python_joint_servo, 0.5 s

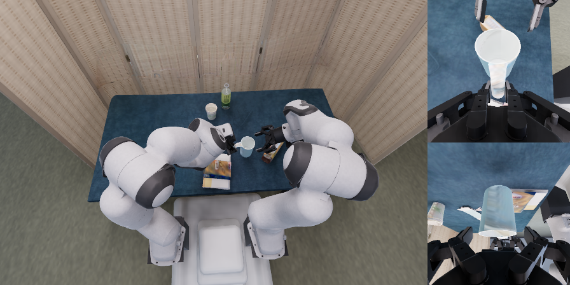R joints 5 -9 -29 -150 49 112 -5, 377 -232 194, 6 79 -61, -100 8 0, 85. L joints -35 -1 -9 -146 -74 159 59, 369 -115 168, 10 -57 -82, -98 -18 1, 21. Camera -169 -1 1174, 50 -1 -87, -5 -100 -2
right.servo_j([0.091, -0.150, -0.500, -2.625, 0.860, 1.958, -0.088])
right.gripper.move(0.085)
left.servo_j([-0.619, -0.019, -0.150, -2.543, -1.295, 2.779, 1.024])
left.gripper.move(0.021)

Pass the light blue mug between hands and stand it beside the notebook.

right.servo_j([0.141, -0.103, -0.460, -2.656, 0.962, 2.034, -0.135])
left.servo_j([-0.617, -0.019, -0.152, -2.543, -1.292, 2.779, 1.022])
left.gripper.move(0.000)
